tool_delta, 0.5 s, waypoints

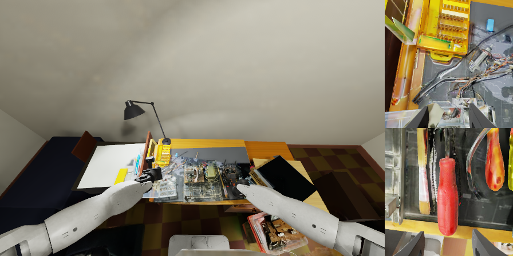R 254 912 218, -1 100 10, 98 -1 18, 42. L -218 827 333, 3 78 63, 98 -13 11, 35. Base. Camera 977, 0 77 63, 100 0 0

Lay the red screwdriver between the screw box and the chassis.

R496496508500500499501 L510490500500502497501 B500500500
